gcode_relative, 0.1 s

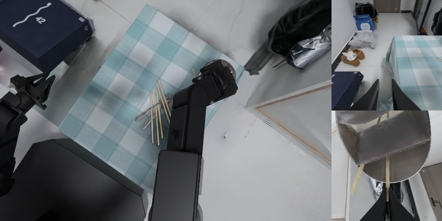R 734 -248 208, 63 -23 -74, 50 85 16, 3. L 443 220 174, 93 -2 -36, -3 -100 0, 19. Camera 486 -180 936, 8 5 -100, 53 -85 0

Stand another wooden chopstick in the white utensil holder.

T1 G91 G1 X-0.5 Y-0.7 Z0.2 A0.0 B0.0 C0.0 S0.0
T2 G91 G1 X0.0 Y0.0 Z0.0 A0.0 B0.0 C0.0 S19.5
